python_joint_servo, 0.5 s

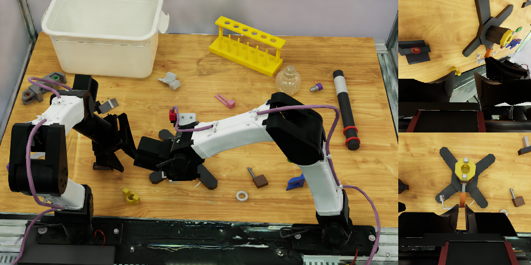R joints 80 113 79 -45 44 73, 160 62 71, 71 1 -70, 4 -100 2, 13. L joints -2 66 38 -50 31 -15, 169 201 94, 17 -53 -83, 13 -83 55, 51. Camera -668 0 1199, 64 2 -77, 3 -100 0
right.servo_j([1.398, 1.964, 1.375, -0.785, 0.773, 1.265])
right.gripper.move(0.013)
left.servo_j([-0.039, 1.158, 0.667, -0.864, 0.546, -0.267])
left.gripper.move(0.051)

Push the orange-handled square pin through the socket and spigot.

right.servo_j([1.403, 1.973, 1.393, -0.804, 0.775, 1.282])
right.gripper.move(0.028)
